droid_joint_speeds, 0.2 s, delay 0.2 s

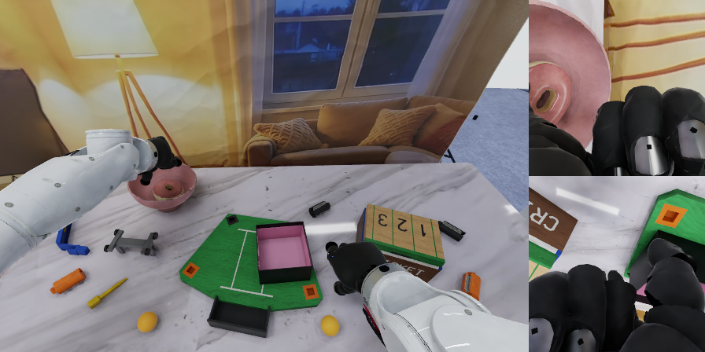R joints -68 -30 27 -125 -49 44 28, 386 -166 121, 7 8 -99, -96 27 -4, 43, tips -63 -105 192, -52 -159 205, -50 -116 104, -25 -109 113, -14 -106 107. L joints 33 -60 -31 -49 107 -28 -10, 699 325 161, 32 56 -76, 87 -49 0, 85, tips -53 87 213, -40 192 218, -23 116 122, -2 110 119, 11 106 111. Camera 164 -9 619, 72 1 -69, 0 -100 -2

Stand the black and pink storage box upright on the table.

[0.13, -0.25, 0.00, 0.09, -0.18, -0.26, 0.26, 0.51, 0.000, 0.000, 0.000, 0.000, 0.000, 0.000, 0.000, 0.000, 0.000, 0.000, 0.000, 0.000, 0.000, 0.000, 0.000, 0.00, 0.00, 0.00, 0.00, 0.00, 0.00, 0.00, 0.08, 0.000, 0.000, 0.000, 0.000, 0.000, 0.000, 0.000, 0.000, 0.000, 0.000, 0.000, 0.000, 0.000, 0.000, 0.000]
